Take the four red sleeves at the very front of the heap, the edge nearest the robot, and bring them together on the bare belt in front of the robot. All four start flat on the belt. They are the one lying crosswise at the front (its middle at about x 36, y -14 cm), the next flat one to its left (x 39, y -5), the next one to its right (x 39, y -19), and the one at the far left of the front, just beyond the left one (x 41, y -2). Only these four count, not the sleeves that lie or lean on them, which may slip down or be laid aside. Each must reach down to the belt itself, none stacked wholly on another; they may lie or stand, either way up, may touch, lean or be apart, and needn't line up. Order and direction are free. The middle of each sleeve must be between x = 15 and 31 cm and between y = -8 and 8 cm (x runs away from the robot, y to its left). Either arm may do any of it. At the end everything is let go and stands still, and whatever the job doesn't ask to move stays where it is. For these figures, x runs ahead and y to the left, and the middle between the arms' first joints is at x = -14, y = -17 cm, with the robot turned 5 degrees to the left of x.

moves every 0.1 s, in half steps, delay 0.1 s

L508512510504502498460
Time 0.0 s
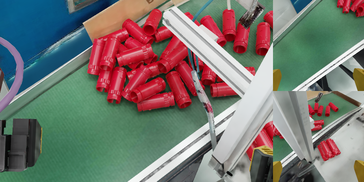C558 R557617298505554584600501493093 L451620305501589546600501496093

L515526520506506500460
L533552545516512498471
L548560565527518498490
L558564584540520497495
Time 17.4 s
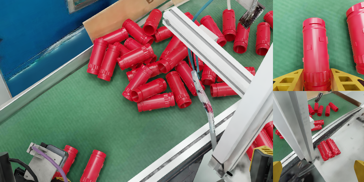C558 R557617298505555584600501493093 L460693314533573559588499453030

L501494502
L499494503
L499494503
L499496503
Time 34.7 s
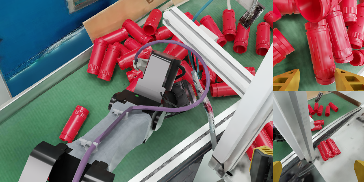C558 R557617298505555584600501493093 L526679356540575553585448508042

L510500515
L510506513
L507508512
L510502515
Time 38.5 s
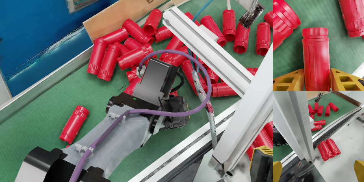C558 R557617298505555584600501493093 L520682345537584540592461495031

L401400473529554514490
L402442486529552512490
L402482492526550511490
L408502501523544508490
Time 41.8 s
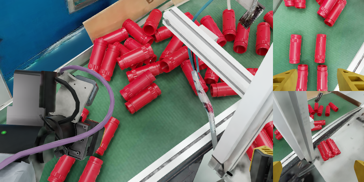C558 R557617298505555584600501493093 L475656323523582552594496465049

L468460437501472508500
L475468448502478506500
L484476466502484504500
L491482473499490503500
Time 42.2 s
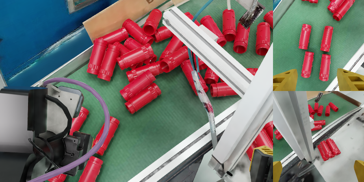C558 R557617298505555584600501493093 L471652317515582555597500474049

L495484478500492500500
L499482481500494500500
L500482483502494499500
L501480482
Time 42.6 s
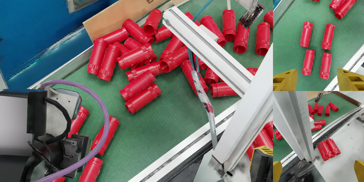C558 R557617298505555584600501493093 L470652317514583554597500476049

L502482484
L502488488
L500496496
hold
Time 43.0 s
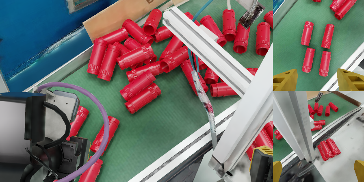C558 R557617298505555584600501493093 L470650315513582556597500478049

hold
hold
hold
hold
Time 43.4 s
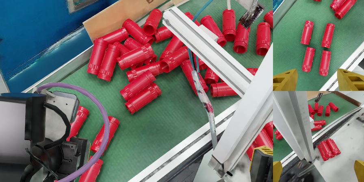C558 R557617298505555584600501493093 L470650315513582556598500478049

hold
hold
hold
hold
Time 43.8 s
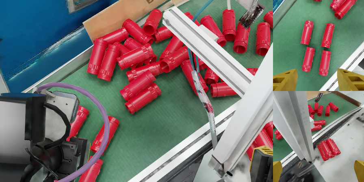C558 R557617298505555584600501493093 L470650315513582556598500478049

hold
hold
hold
hold
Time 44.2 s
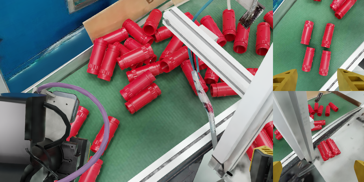C558 R557617298505555584600501493093 L470650315513582556598500478049

done
